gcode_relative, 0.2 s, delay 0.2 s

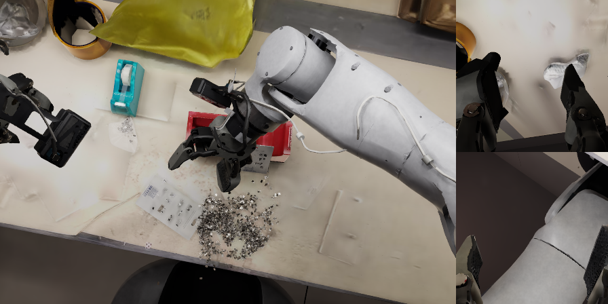R 310 72 200, -63 51 -59, -6 -79 -62, 92. L 332 327 285, 5 2 -100, -93 36 -4, 48. Camera 233 4 926, 17 3 -99, 19 -98 0

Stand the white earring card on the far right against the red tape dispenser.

T1 G91 G1 X-12.1 Y12.0 Z-20.9 A-0.6 B-9.2 C9.4 S92.1
